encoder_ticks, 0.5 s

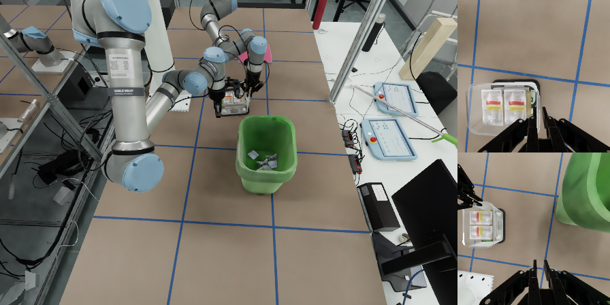R joints 37 -86 134 -99 114 54, 327 -343 205, 0 0 -100, 14 -99 0, 20. L joints -32 -158 -63 -90 -116 -164, 481 -84 99, -9 -2 -100, 99 13 -9, 16. Camera 425 -1125 1021, -4 57 -82, 100 5 -1
2472,1064,3574,916,3349,2661,20,1683,253,1333,1020,723,180,16

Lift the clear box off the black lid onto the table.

2472,1064,3574,916,3349,2661,20,1690,259,1350,993,727,170,0
